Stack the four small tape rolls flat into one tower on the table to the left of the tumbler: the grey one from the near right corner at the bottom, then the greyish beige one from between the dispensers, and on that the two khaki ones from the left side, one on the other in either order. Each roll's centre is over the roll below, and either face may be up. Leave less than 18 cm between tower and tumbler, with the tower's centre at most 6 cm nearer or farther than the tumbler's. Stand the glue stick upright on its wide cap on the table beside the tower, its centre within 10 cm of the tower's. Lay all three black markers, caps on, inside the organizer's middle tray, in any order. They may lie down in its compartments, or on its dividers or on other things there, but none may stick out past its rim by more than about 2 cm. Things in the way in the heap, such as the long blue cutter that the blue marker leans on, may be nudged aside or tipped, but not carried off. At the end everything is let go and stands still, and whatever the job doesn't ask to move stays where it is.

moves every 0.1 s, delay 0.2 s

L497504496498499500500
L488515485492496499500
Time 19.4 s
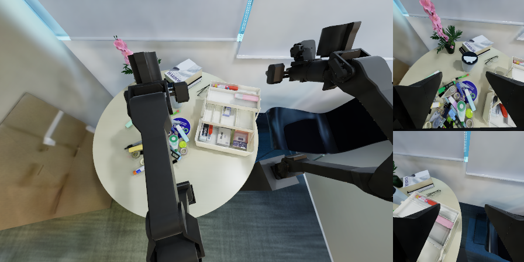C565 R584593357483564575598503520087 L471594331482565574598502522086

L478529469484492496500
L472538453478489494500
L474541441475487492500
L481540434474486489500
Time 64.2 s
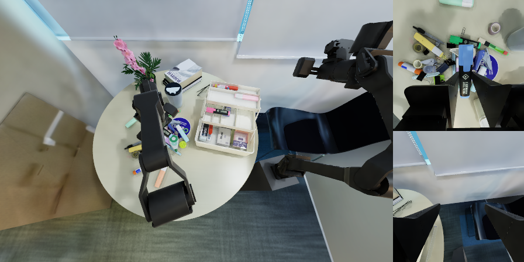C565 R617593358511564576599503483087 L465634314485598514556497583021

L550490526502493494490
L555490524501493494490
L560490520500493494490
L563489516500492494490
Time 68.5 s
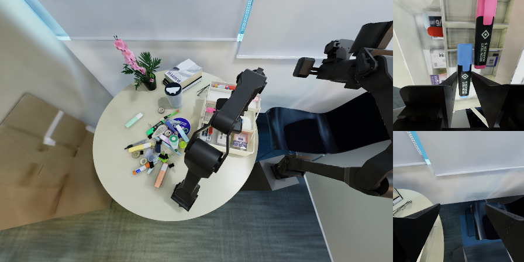C565 R617593358511565576599503483087 L545632324502599510524490596026

L500487498
L500485498
L500484498
L499489499
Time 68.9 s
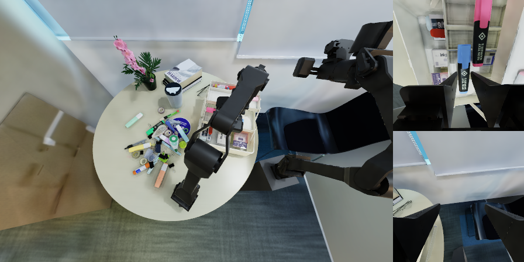C565 R617593358511564576599503483087 L545628324502599510524490596026

L497492495
L495492492
L494491490
L493492489
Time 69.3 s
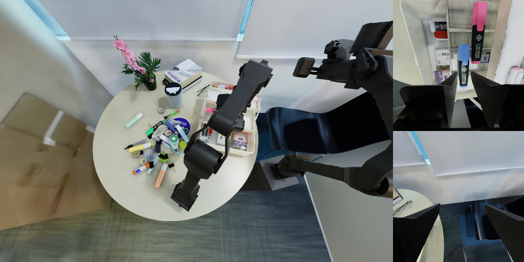C565 R617593358511564576599503483087 L544624322502599510525489596026

L495495493
L495494494500500500506
L494493492499500500506
L494491490
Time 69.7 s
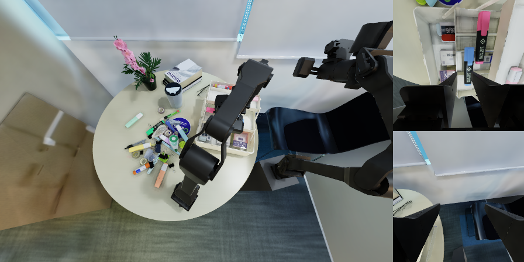C565 R617593358511564576599503483087 L542621319502599510525489596028

L494491489
L495495493
L498498497
hold
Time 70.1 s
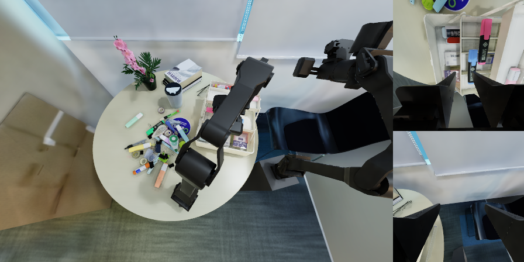C565 R617593358511564576599503483087 L539617316502599510524490596032

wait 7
L498501503501499500500
L490505509500496501500
L478510517499492501500
L466514524498488500500
